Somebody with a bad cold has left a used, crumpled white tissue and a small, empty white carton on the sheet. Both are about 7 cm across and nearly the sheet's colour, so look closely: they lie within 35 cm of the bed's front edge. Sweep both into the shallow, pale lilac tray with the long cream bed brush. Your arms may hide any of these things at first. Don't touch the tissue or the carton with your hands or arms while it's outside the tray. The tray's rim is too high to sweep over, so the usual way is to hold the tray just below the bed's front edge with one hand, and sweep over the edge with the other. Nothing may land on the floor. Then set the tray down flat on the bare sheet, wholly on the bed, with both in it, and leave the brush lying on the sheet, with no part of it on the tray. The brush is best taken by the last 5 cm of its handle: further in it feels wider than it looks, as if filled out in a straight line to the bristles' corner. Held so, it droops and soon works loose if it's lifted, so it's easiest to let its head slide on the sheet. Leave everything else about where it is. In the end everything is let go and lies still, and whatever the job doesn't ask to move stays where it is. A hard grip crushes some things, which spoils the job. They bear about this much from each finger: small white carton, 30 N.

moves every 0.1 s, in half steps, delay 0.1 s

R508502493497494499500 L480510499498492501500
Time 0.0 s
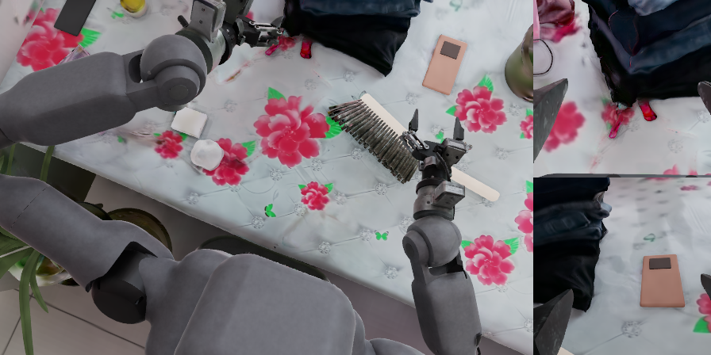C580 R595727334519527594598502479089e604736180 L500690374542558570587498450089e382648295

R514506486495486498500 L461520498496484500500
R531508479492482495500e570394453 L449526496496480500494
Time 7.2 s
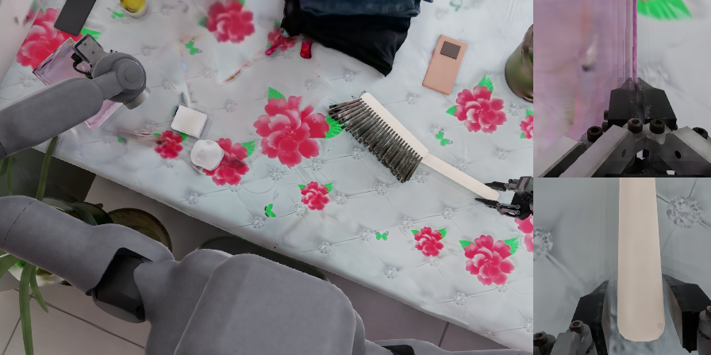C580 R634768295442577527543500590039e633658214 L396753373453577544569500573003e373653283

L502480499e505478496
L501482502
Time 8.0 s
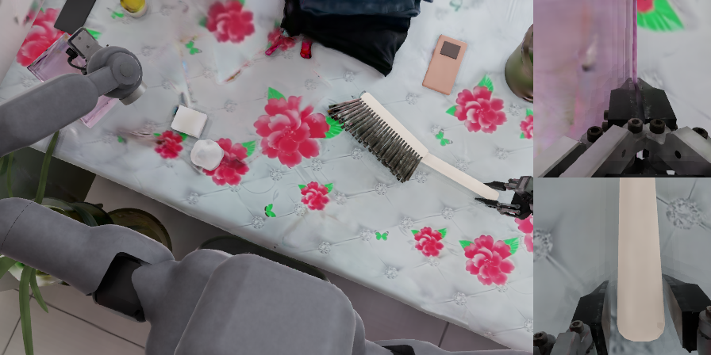C580 R634768295442577527543500590039e633659213 L396747373453577544569500573003e373650281

hold
hold
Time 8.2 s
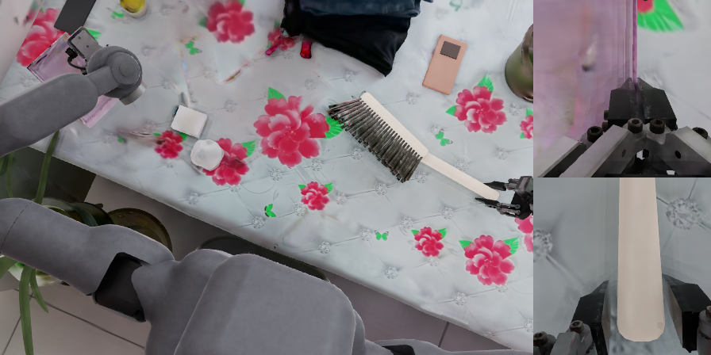C580 R634768295442577527543500590039e633659213 L396747373453577544569500573003e373650281

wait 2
R485500510500498500490 L503500486500512500498
R469500521500494500490 L506500472500524500498
R452498532500490500490 L511504457500532500498
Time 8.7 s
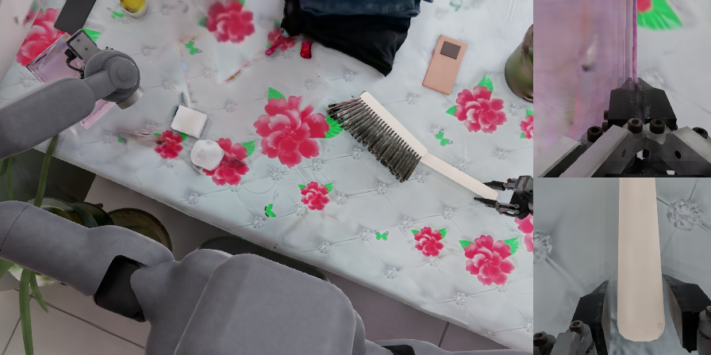C580 R632768296442577527542500591039e633659214 L397747371456577547573500568003e372648278

R445498536500490500490 L507500452500536500498
R444500537501488502490 L506502444498536501498
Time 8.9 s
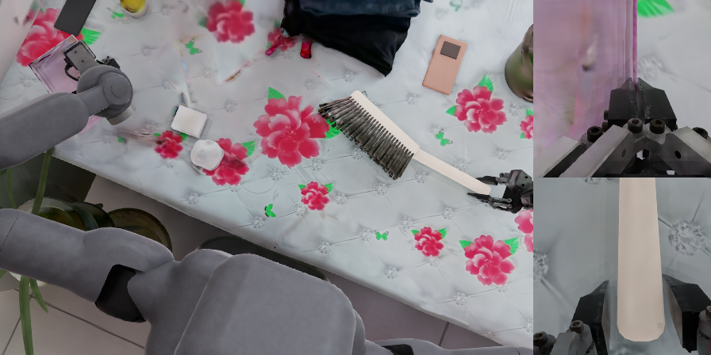C580 R628768299441577525540500592039e633658217 L398747367463577552581500558003e373641272

R445500536501488502490 L504504445499536503498
R446500538500490500490 L506506444498536501498
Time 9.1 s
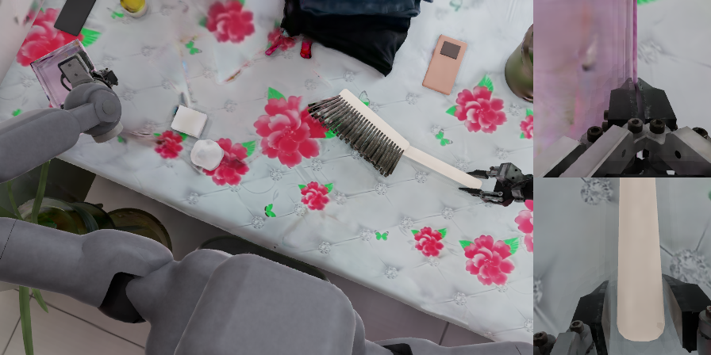C580 R622768302440577523536500593038e632657220 L399747362470576557589500546003e376632265

R444498539500490500490 L506506444498534501498
R444498537501488502490 L505504447498534501498
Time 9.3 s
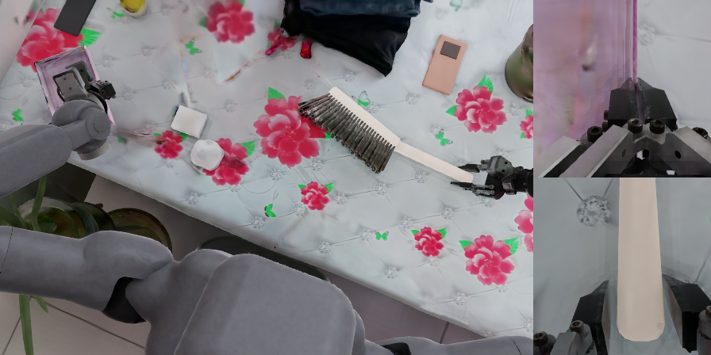C580 R618768306440577521533500594038e631657224 L400747358478576561594500534003e379625260

R444498537501490502490e493504533 L507506446497536499498
R444500537500490500490e493504531 L503504447498534501498
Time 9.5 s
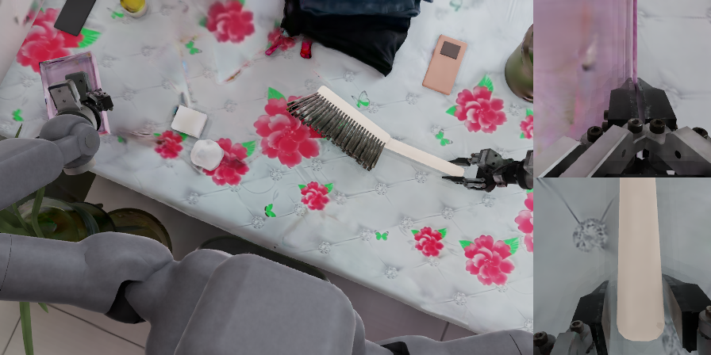C580 R613768309439577519530501595038e631656227 L401747354485576563597500524003e382620256

R444498537502490499490 L502504445498532501498
R442498538503490501490 L506504448500534500498
